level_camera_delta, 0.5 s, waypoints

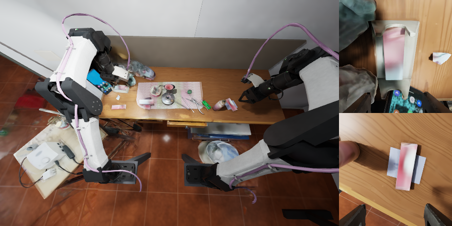R 390 445 229, -11 99 11, 87 4 50, 51. L -328 484 365, -14 99 -1, -7 -2 -100, 44. Camera 579, 0 95 31, 100 0 0

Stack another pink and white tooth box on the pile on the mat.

R515541501500511496501 L500500500500500500499
